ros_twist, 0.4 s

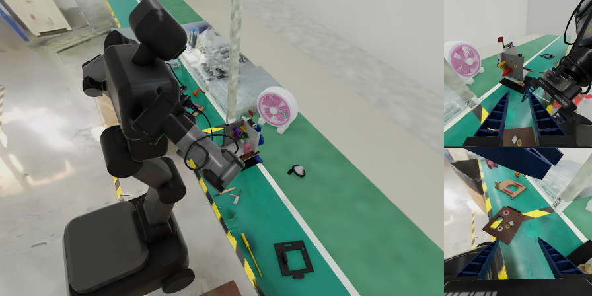R 200 67 84, 31 70 -64, 94 -34 8, 85. L 228 108 199, 57 -77 -29, -80 -60 2, 37. Camera -130 -892 1081, 31 62 -73, 90 -43 1

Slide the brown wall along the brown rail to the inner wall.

right_twist: {linear: {x: -0.001, y: 0.005, z: 0.001}, angular: {x: -0.01, y: -0.02, z: 0.02}}
right_gripper: {position: 0.085}
left_twist: {linear: {x: -0.001, y: -0.001, z: 0.001}, angular: {x: 0.00, y: 0.00, z: 0.00}}
left_gripper: {position: 0.039}
